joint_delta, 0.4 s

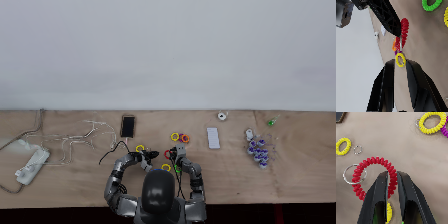R joints -32 -10 1 -18 53 75 -20, 314 -36 80, 60 48 -65, 35 -88 -32, 10. L joints -29 41 -11 8 33 -50 -35, 297 48 110, 38 -84 -39, -30 28 -91, 14. Camera -92 -14 1211, 52 2 -85, 6 -100 2

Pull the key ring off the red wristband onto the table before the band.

R500499500500501499500490 L500481493494519511502501
